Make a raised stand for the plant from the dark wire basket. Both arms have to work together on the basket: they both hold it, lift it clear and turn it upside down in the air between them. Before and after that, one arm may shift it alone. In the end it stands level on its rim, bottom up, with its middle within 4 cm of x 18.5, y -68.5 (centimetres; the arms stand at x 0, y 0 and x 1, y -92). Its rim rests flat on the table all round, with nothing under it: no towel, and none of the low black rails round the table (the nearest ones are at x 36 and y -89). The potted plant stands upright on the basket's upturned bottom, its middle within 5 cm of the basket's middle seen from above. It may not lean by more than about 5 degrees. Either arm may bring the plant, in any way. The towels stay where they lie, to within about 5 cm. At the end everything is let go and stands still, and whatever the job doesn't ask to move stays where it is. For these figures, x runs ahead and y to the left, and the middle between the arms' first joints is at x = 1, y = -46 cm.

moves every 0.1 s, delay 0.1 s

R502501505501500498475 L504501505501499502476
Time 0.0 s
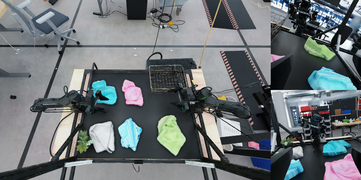C566 R552673317401489500499515599080 L452679307599500484486461409080

R503502511501501496475 L508502509502498504476
R506503516502501492485 L514500515503497504485
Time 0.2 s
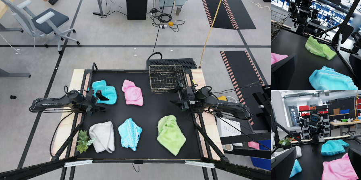C566 R553673318400491501500515599064 L453679308599502485487461409064

R509505518502501489500 L517501518505497506500
R515507527503504485500 L524502525506497507500
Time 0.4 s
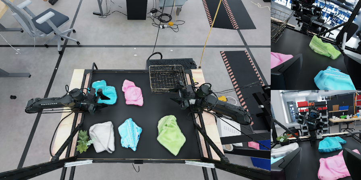C566 R554673322400497502502513599055 L455680311599506488491462408056

R520509531503505481500 L529505531506497509500
R526509537503508479500 L537506539507497509500
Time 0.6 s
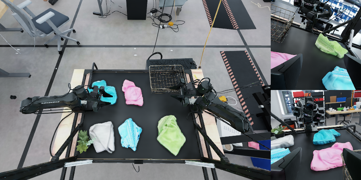C566 R557675328401509506507511599055 L460680317599513490495466406056

R530508540503510479500 L542509544508498509500
R532507540503509482500 L544512547508499508500
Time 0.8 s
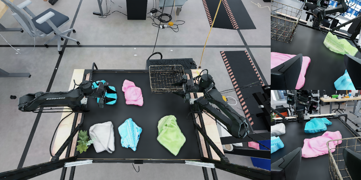C566 R563677335403523512514507599055 L468683325598521493500469405056

R533506537502508484500 L544513547508499507500
R535504534501507487500 L544515547507500506500
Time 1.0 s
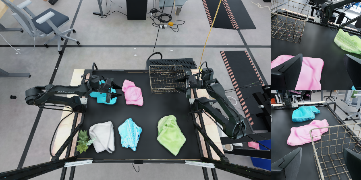C566 R570678344408535519521502598055 L476686334596527495502474403056

R536504533501506489500 L544517547507500505500
R539506531501504491500 L544518546507500504500
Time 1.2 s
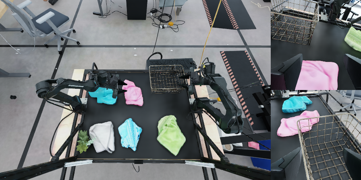C566 R577679351413544524526500596055 L485690344595531496503479402056

R542507530501503492500 L545519544507500504500
R546511526501501495500 L544520540506500503500
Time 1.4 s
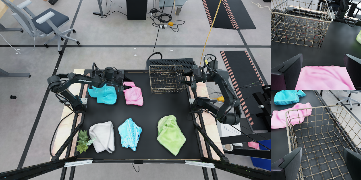C566 R585681357417549526529499596055 L494694353594534498504483401056

R547515523501498496500 L542521536506500503500
R543525516500494499500 L538521529505500503500
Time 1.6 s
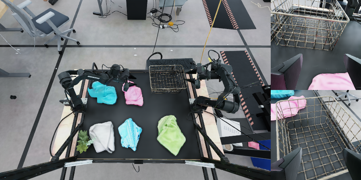C566 R594683362418551526528497596055 L502698361593536499504487401056

R538532511499491500500 L535520525505500503500
R521539505497487502500 L531518517504501502500
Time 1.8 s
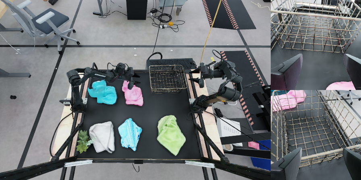C566 R603689366417552522524497597055 L510703367592538500504491401056

R507541501497484503500 L527517512504501501500
R495537498496487505500 L522514508503501501500
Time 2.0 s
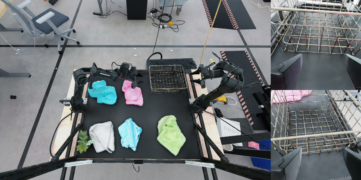C566 R606697366415551512514499599055 L516707370592540501504493400056

R491531498498489506500 L518511505
R489524498498492506500 L510505502
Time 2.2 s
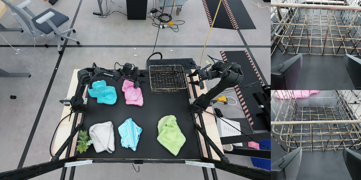C566 R605704366412548504505501600055 L520710371592540501503495400056

R490519498498494506500 L503502500
R494510499499498503500
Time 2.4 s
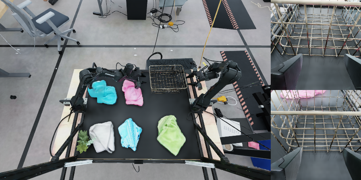C566 R603709365410544498499503600055 L521711371591541501503496400056

R498503500
hold
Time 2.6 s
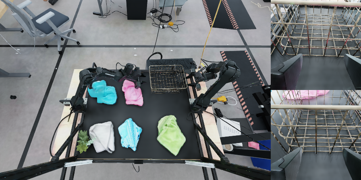C566 R602710365409542497498503600055 L521711372591540501503496400056

hold
hold
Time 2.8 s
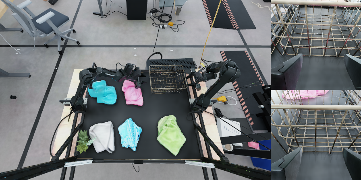C566 R602710365410542497498503600055 L521711372591540501503496400056

R496502502 L506500503502500499500
R493505506501500500500 L512501505503500499500
R488508505 L518503504503501498500
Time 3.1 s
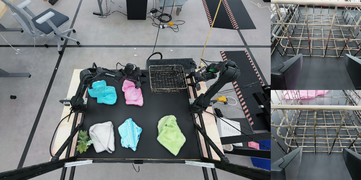C566 R601711366410543497498503600055 L523711372592540501503497400056

R484509503502500500500 L520505503502501498500
R483508501 L520507501
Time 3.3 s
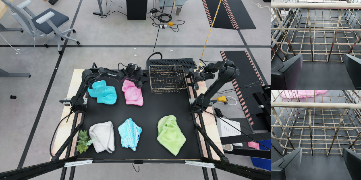C566 R598713367410543497498502600055 L526712373592539502502499400056

R485507501 L518507501
R489505500 L514505501
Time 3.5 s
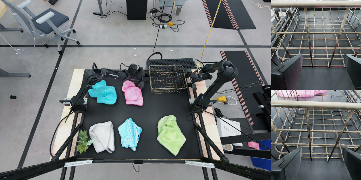C566 R595714367410543498498501600055 L530713373592538501501499400056

R490504500 L512504500
R495503500500500500460 L507502501500500500460
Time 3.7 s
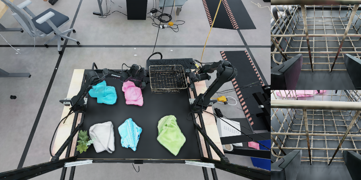C566 R593715367410543498498501600055 L533715373592538501502500400056

R498501500500500500460 L503500501500499500460
R500500500500500500460 L500499500500499500460
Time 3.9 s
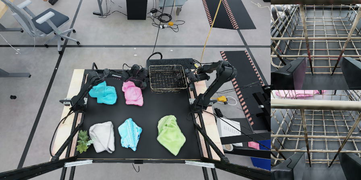C566 R592716367410543498498501600039 L534715373592538501502500400039

R500500500500500500466 L500500499500500500467
R500500500500500500466 L500500500500500500467
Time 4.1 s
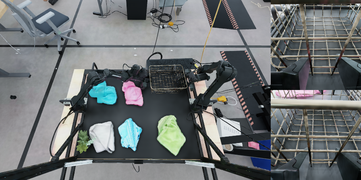C566 R592716367410543498498501600035 L534715373592539502502500400035

R500500500500500500466 L500500500500500500467
R500495500 L501494499
R500490501 L500490501
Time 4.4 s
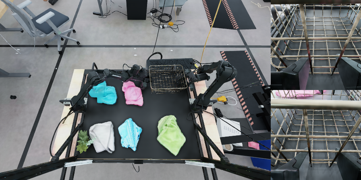C566 R592715367410543498498501600035 L534715373592539502502500400035

R500483500 L500482500
R500479500 L500479501
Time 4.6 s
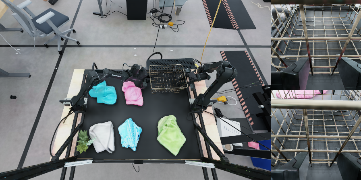C566 R592713367410543497498501600035 L534713373592539502502500400035

R500480501 L500479500
R499483500 L500482500
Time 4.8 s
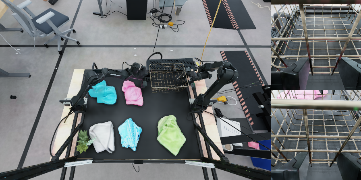C566 R592709367410543497498501600035 L534709373592539502502500400035

R500491500 L500491499
R500497500 L500495500
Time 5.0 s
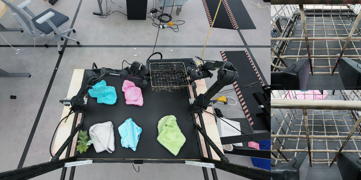C566 R592706367410543497498501600035 L534706374592539502502500400035

hold
hold
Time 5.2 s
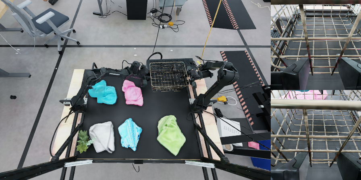C566 R592706367410543497498501600035 L534706374592539502502499400035

L501497499
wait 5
R495494497496501501490 L496496500496502498490
R490488495492502502490 L492491500492503496490
R486481493487504503490 L488487500488504495490
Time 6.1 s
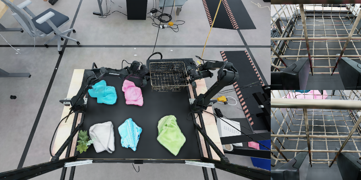C566 R591704367409542497499504600035 L533705374593538500501496400035

R485477492485505503490 L486486499485505494490
R483471491482507503490 L486482501482505492490
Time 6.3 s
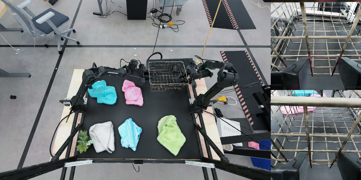C566 R588700365409540496502513599035 L531702374594534494498487401035

R483468492480508503490 L487482502479505491490
R485466494479508502490 L489482502478505490490
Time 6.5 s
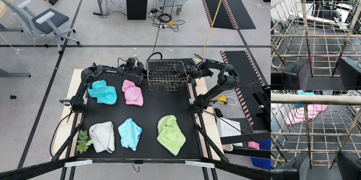C566 R584694363408538496506526596035 L528698374596526487494474404035

R487466496479508502490 L491483502478505490490
R489468497479509503490 L494485501478505491490
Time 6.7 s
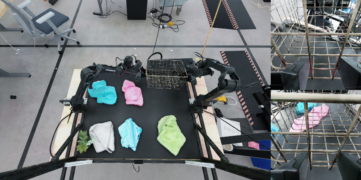C566 R581687362407537496512540591035 L526693375597517482490460409035

R491468499479509503490 L495486502478504492490
R493469500479509502490 L497487501477504492490
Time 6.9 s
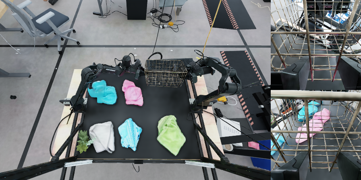C566 R579681362406535497517553583035 L525690376597507478485447416035

R494471501479510502490 L499488501477503492490
R496473502480510502490 L501489500476502493490
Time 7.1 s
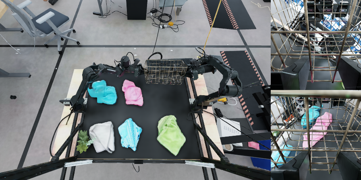C566 R578675362406533498521565573035 L524688376597498476480435426035

R498473503480510502490 L502489500476502494490
R499476503480510502490 L503489500477501495490
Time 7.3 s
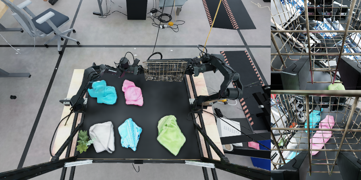C566 R577669362405532501525575561035 L525686376597489476476425438035

R500478504480511502490 L504491500476501496490
R502481505479511503490 L505491498476501497490
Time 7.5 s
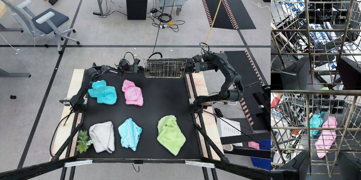C566 R577664363405531503528583548035 L525683376596482478474417451035

R503482505479511503490 L505493498475500498490
R503486505479511502490 L505494497475500499490
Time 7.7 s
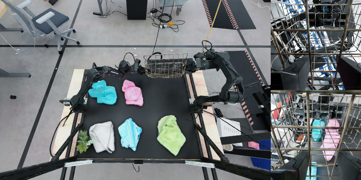C566 R577661364405530507530589533035 L527682376596477481472410466035

R504488504479510502490 L505495496475499499490
R505491505479510503490 L506497495476499501490
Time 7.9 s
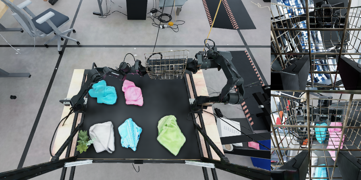C566 R578658365405529510531594517035 L528680375595474486471406481035

R505493504480510503490 L506498494476499502490
R506496504480510502490 L505499495476498503490
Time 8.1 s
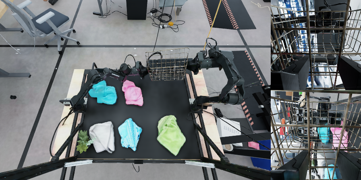C566 R579656366405529512530595502035 L529679374596472492472404497035

R506499503479510502490 L505500493475498504490
R506502502479509503490 L504502493476498506490
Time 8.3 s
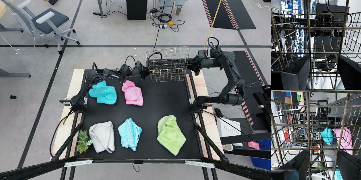C566 R580655367406530515528595486035 L530678372596473498474404512035

R506505502479509503490 L504503491476498507490
R507508502479509503490 L503505490476498507490
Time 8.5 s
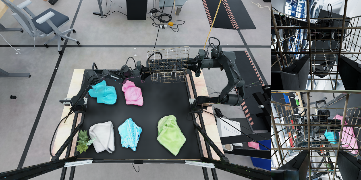C566 R581656367406530517525592470035 L531678371597477504477407528035

R507510501479508502490 L504507489476498508490
R507513501479508502490 L503509490477498509490
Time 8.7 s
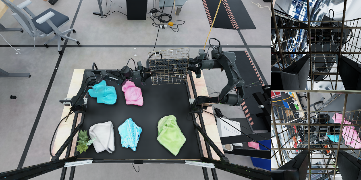C566 R583657367407532518521587456035 L531678369598483509480412542035

R506515500479507502490 L502509490477498509490
R506519499479507502490 L502512488477498510490
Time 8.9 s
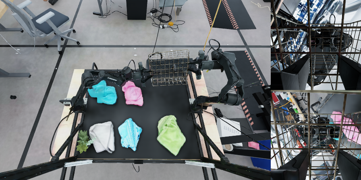C566 R584660367407533518517580443035 L532679366599490513484418555035

R506521499479506502490 L501513487477497510490
R505523497478505501490 L501516488477497511490
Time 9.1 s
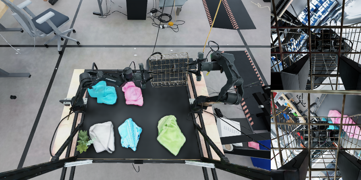C566 R585664367408534517514571431035 L532681364599498516488427567035

R505525497478505501490 L500517488478498511490
R504529496479505501490 L500517488478499512490
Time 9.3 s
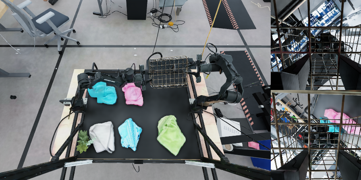C566 R585668366408536515511560421035 L532683361598507518490438578035

R504531495479505500490 L499520489478498512490
R504534494478505500490 L499522488478499512490
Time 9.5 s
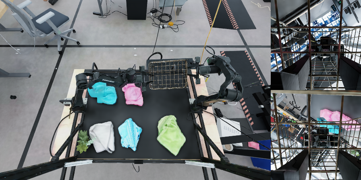C566 R586674365408537512508548413035 L532685358597517517494450586035

R503535493478504500490 L498525487478499512490
R502539492479504499490 L497529489478500513490
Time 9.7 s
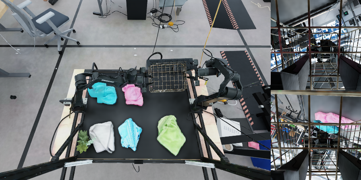C566 R586680363408539509505534406035 L532688356595527515496463593035

R501541491479503499490 L497531488478501513490
R500540490481503498490 L496531491481501512490
